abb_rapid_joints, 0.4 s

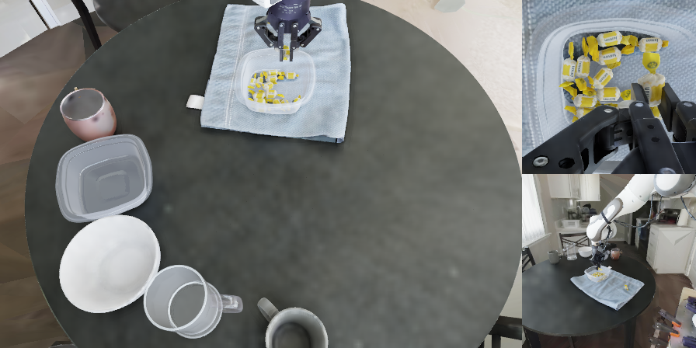R joints 0 34 -5 -102 6 135 -4, 659 -49 107, 0 1 -100, 7 100 1, 16. Camera 1219 -107 655, -45 0 -89, 1 100 0
MoveAbsJ [-0.4,33.6,-4.6,-101.5,5.9,134.6,-3.8], vmax, fine, tool0;
g_MoveTo 16.5;

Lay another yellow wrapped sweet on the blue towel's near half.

MoveAbsJ [-0.1,34.0,-4.8,-101.3,5.6,134.7,-3.2], vmax, fine, tool0;
g_MoveTo 0.2;
